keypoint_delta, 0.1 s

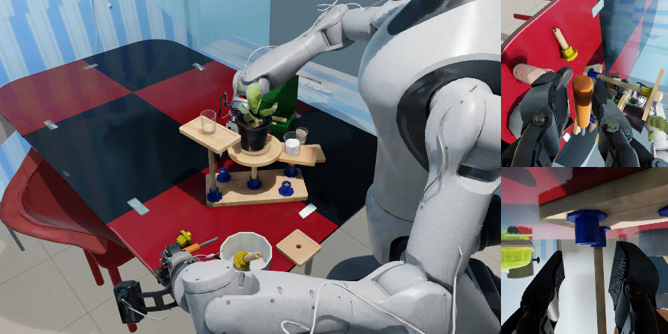R -67 784 1006, -29 70 -66, 90 -5 -44, 42. L -164 658 515, -46 54 71, -22 -84 49, 17. Camera 851, 0 63 78, 100 0 0

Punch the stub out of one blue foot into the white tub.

R498503498498499501505497496 L486511475503526483499496499
